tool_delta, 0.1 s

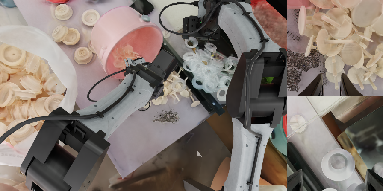R 175 682 413, -15 95 26, 99 15 2, 73. L -6 699 209, -8 97 23, 94 0 34, 22. Camera 775, 0 96 27, 100 0 0

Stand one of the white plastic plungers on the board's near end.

R500500500500500500499 L494504515499497500499
